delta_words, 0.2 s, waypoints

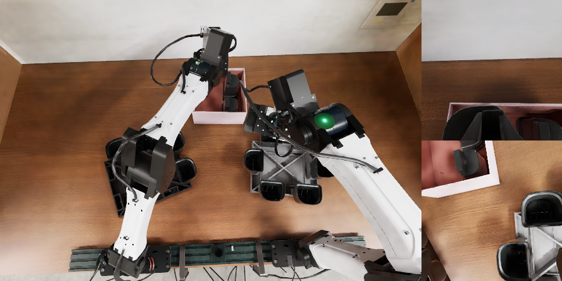R 141 553 272, -14 89 44, 96 23 -16, 95. L -6 600 532, -3 62 79, 100 1 2, 11. Camera 794, -1 93 37, 100 1 0

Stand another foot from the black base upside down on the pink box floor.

R right 0 ccw 1 open 1 L right 4 down 70 near 3 cw 2 close 11
